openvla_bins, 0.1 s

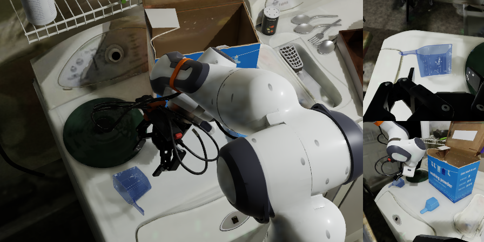R -93 107 1257, -55 74 39, -58 -67 47, 87. Camera 1193, 0 -57 -82

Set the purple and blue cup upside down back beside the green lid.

128 130 131 128 128 128 254
